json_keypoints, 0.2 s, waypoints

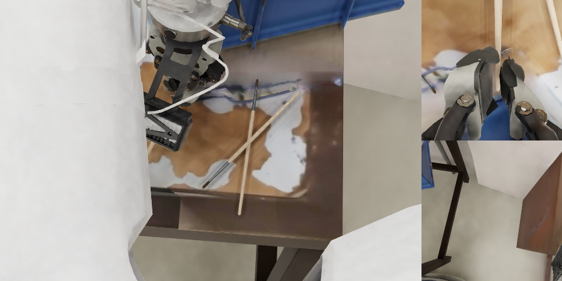R 455 -237 298, 81 13 -57, 17 -99 1, 120. L 410 215 30, -3 1 -100, 34 94 0, 2. Camera -16 200 845, 40 -3 -92, 7 -100 6
{"right": {"points": [358.3, -252.5, 366.4, 443.6, -167.7, 296.8, 467.1, -305.9, 298.4]}, "left": {"points": [413.4, 214.1, 150.4, 413.6, 225.4, 30.4, 406.0, 204.4, 30.5]}}

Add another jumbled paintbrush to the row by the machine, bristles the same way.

{"left": {"points": [411.6, 231.5, 149.4, 411.7, 241.1, 29.4, 406.7, 221.8, 29.5]}}
